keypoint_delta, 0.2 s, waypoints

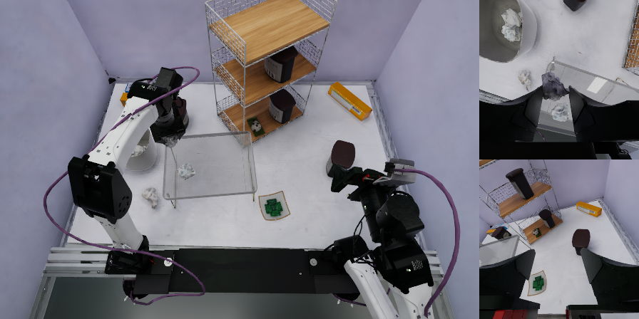R 283 653 337, -2 9 100, 96 26 -1, 91. L -232 748 506, -18 93 33, 92 4 39, 44. Camera 940, -1 87 49, 100 2 0

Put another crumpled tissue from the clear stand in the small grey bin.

R500500500500500500500500500 L459483504504491515513496528
